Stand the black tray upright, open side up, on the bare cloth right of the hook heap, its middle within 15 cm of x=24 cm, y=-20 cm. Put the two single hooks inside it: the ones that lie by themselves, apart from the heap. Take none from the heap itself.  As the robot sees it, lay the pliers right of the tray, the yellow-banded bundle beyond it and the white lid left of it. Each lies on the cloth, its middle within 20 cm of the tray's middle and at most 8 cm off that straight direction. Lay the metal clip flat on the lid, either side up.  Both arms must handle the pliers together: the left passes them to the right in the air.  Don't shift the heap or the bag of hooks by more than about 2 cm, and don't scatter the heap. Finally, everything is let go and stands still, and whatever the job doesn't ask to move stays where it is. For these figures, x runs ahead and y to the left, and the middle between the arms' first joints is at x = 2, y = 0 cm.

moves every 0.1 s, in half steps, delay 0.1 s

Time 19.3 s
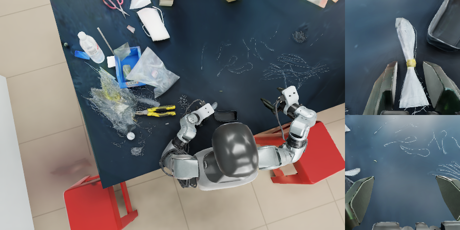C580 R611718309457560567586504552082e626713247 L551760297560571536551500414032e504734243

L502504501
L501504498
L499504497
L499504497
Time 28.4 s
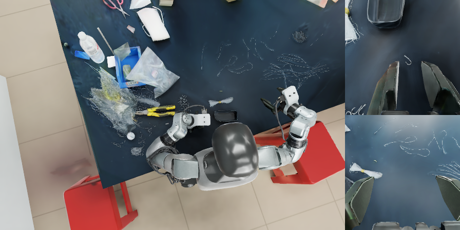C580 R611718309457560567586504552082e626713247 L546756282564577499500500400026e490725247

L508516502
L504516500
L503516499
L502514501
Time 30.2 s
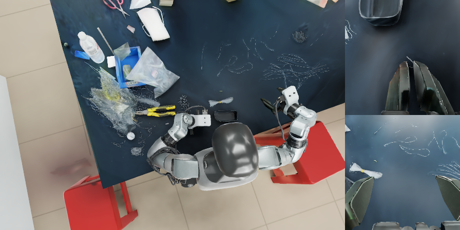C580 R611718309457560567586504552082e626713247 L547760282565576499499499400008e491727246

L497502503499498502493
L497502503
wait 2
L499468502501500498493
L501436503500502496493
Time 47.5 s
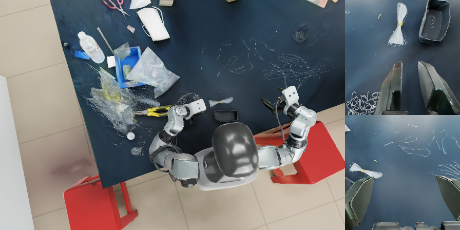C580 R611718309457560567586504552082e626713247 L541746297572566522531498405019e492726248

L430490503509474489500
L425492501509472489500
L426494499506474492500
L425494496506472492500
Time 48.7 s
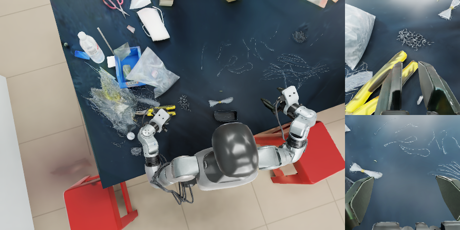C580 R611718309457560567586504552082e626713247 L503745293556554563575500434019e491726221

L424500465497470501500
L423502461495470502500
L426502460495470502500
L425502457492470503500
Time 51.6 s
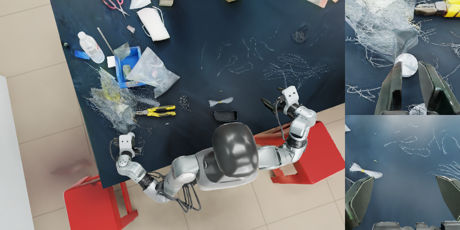C580 R611718309457560567586504552082e626713247 L458753266502569572600499499019e496722207

L498500495
hold
hold
hold
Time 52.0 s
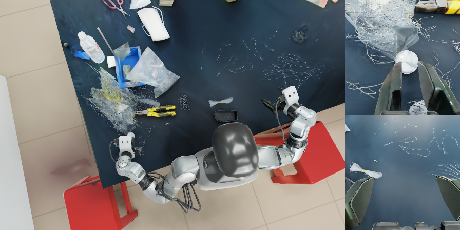C580 R611718309457560567586504552082e626713247 L458753265501570571600500498019e496721207

hold
L498508504500500500535
L497516512501500498535
L498522514501500498521
L496522514
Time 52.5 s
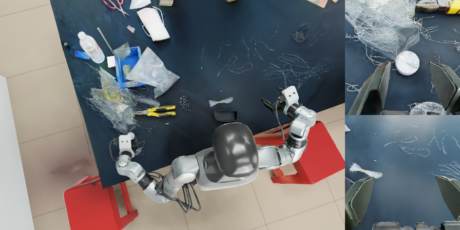C580 R611718309457560567586504552082e626713247 L458754266502570571600499499052e496721208

L498518508
L499516506
L500514504
L501516503
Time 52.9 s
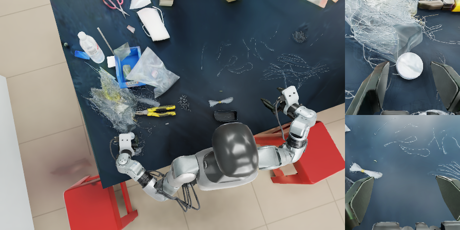C580 R611718309457560567586504552082e626713247 L457757267502570571600499499053e495722209

L501516503
L501516503
L501512503
L502508501
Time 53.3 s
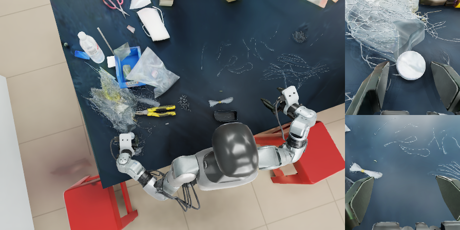C580 R611718309457560567586504552082e626713247 L457759268502570571600499499053e495723210

L504504502
L503504503
L503504503
L503502503
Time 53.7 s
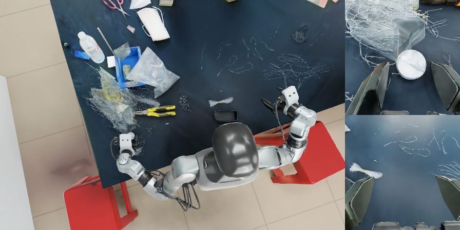C580 R611718309457560567586504552082e626713247 L457760268502570571600499499053e496723210

hold
hold
L502500501500502500460
L500502500500500500460
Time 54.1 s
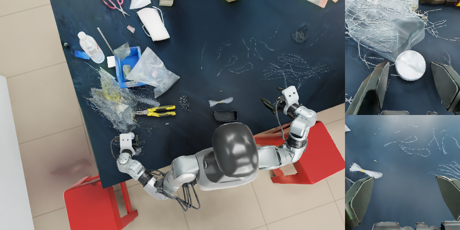C580 R611718309457560567586504552082e626713247 L457760268502570571600499499047e496723210

L500500500500500500460
L500500500498500499466
L501500498498500499466
L501500498500500500466
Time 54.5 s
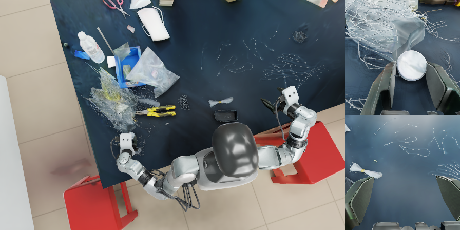C580 R611718309457560567586504552082e626713247 L457760268502570571600499498035e496723210

hold
hold
hold
hold
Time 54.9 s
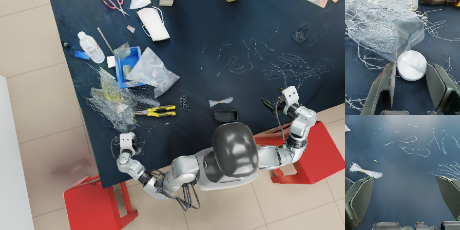C580 R611718309457560567586504552082e626713247 L458760268502570571600499498035e495723210

L502466501500506500490
L503432503500510500490
L529414533500526500490
L556418561503538499490
L570450567501538498490
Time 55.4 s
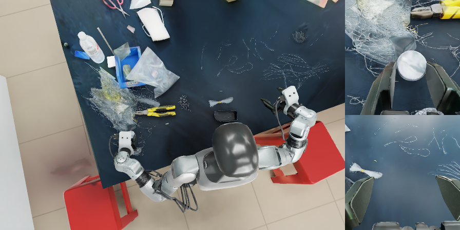C580 R611718309457560567586504552082e626713247 L460750271508571570599500488035e492720209

L575480563501534498490
L573496557501530498490
L552498541501522498490
L551500537500524500490
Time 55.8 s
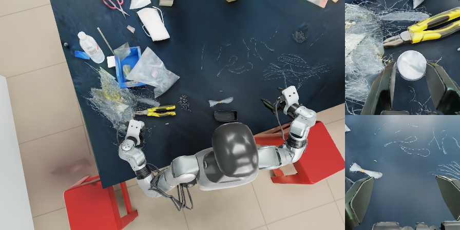C580 R611718309457560567586504552082e626713247 L472746281522571567595499469035e488719214

L560500541500526500490
L572498548500532500490
L549500533500522500490
L551500528500522500490
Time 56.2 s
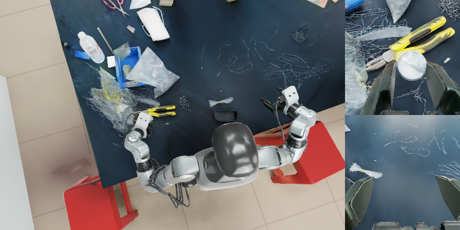C580 R611718309457560567586504552082e626713247 L482745287533571563589499455035e486720219

L561500530500526500490
L572498535500532500490
L577500529499532502490
L581502524499534502490
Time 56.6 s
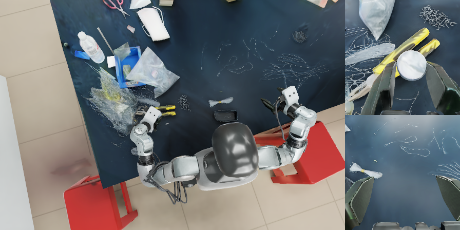C580 R611718309457560567586504552082e626713247 L493746293542570557581499441035e484721224

L579500521499532502490
L578500516500532500490
L581500511500534500490
L577500509499532502490
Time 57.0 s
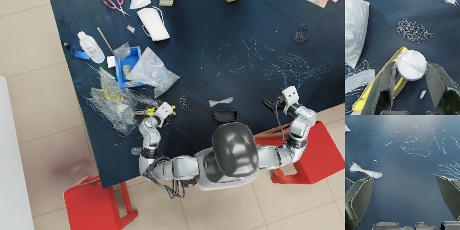C580 R611718309457560567586504552082e626713247 L507746296553570547568498427035e483721231

L578500503501532503490
L580502497499532502490
L579500496502532501490
L581500491500532500490
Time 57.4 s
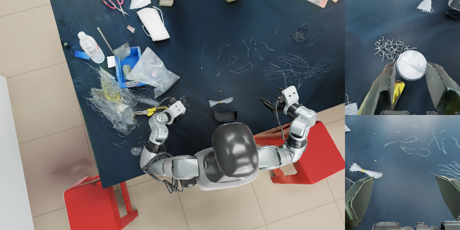C580 R611718309457560567586504552082e626713247 L520746296561571536552498415035e484722238

L583500487502532501490
L584498484501534503490
L582504478501534503490
L580512475499532502490
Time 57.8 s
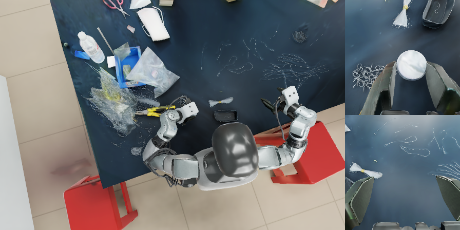C580 R611718309457560567586504552082e626713247 L535746293567570524535498406035e486723245

L576516473500530500490
L552510482502522501490
L534522489504520502490
L522532495504518502490
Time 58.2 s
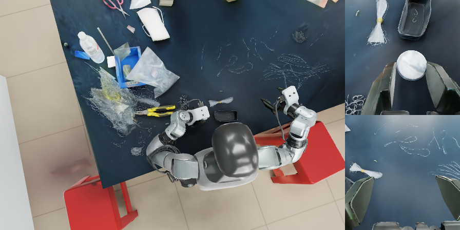C580 R611718309457560567586504552082e626713247 L546748289570570512520497402035e490725249

L522534499504518502490
L518530499502516501490
L515524500504514500490
L509518504504510500490
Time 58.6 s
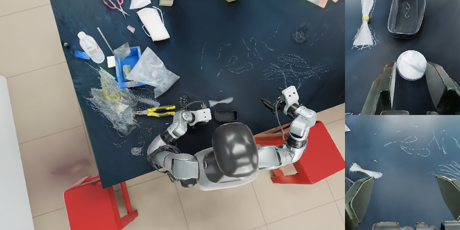C580 R611718309457560567586504552082e626713247 L549754287570571506511497401035e490726249

L506514505504506500490
L504512506
L504510506
L504510506
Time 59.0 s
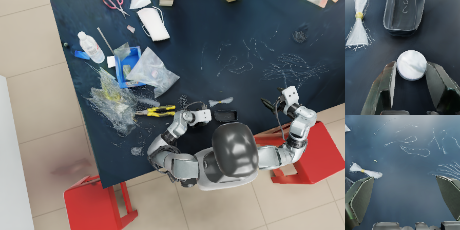C580 R611718309457560567586504552082e626713247 L549758287570571504508498400035e491726248

L504510506
L504506506
L504502506
L504498506
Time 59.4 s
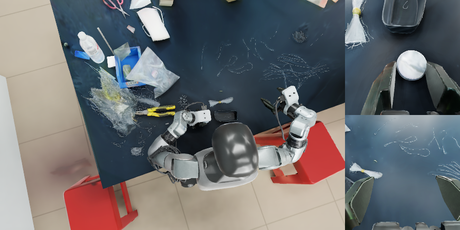C580 R611718309457560567586504552082e626713247 L550760287570571504508498400035e491726248

L504496506
L504496506
L504496506
L502496505
L501498503
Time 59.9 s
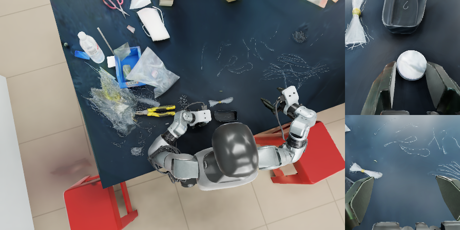C580 R611718309457560567586504552082e626713247 L550760287570571504508498400035e491726248

hold
hold
L500484500500502500514
L500468500500502500514
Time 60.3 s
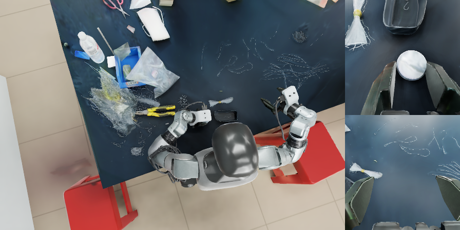C580 R611718309457560567586504552082e626713247 L550759288570571505507499400036e491726249

L479450508498500508512
L457442518497496516500
L435460523496494523500
L425480519494494522500
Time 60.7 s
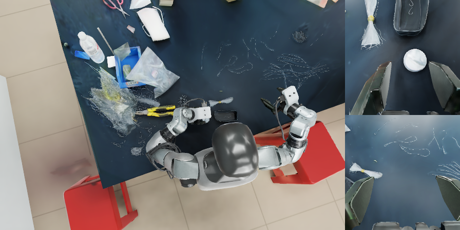C580 R611718309457560567586504552082e626713247 L546751290565575505507501400048e489722253

L418494520494494523500
L416496516495494524500
L414498509497494525500
L411498501497492525500
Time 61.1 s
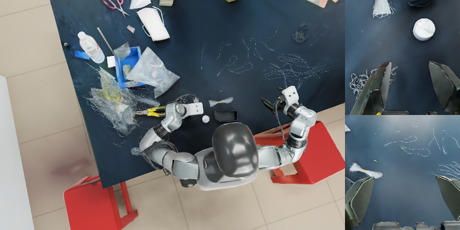C580 R611718309457560567586504552082e626713247 L532750293553585504509499400048e483716254

L413498493497492525500
L413498484497494525500
L415498479499494526500
L426498475500496524500
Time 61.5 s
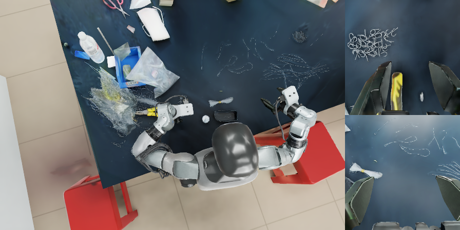C580 R611718309457560567586504552082e626713247 L516751290539592503513498401048e478709250

L437498474500496520500
L450498475499496517500
L458498481500496513500e485464475
L470498489502496510500e490470484
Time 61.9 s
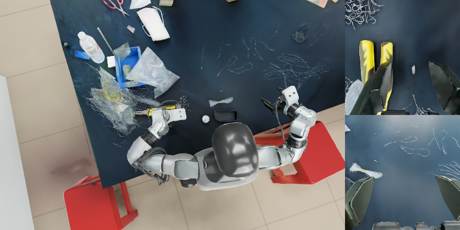C580 R611718309457560567586504552082e626713247 L506751285527596502515498401048e474704244

L477506487500498509500
L488514488499498506500
L484514491498498508500
L483512494498496508500
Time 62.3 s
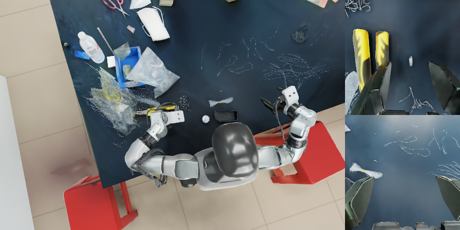C580 R611718309457560567586504552082e626713247 L503752283524597503515499401048e473701242

L483510494498496508500
L481512494498496508500
L484512493498496508500
L483510494498498508500
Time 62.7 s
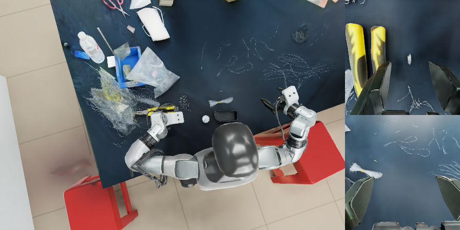C580 R611718309457560567586504552082e626713247 L502754282521598502516499401048e473701242

L486506496499498506500
L488504497
L489502499
L491500500
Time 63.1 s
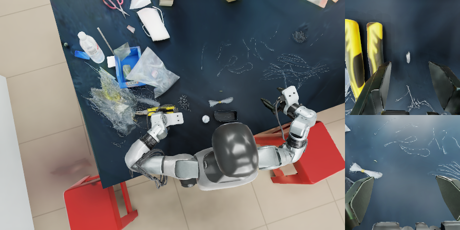C580 R611718309457560567586504552082e626713247 L501755281519598502516499401048e473701242

L491500500
L491500500
L493500501
L494500499
L496500500
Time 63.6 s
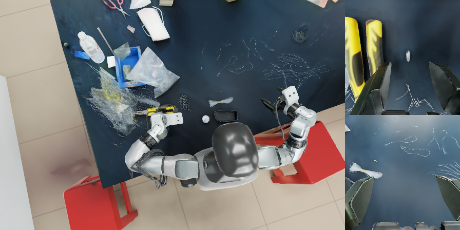C580 R611718309457560567586504552082e626713247 L501756281518598501516499401048e473701242

hold
hold
hold
L505506502500500500474
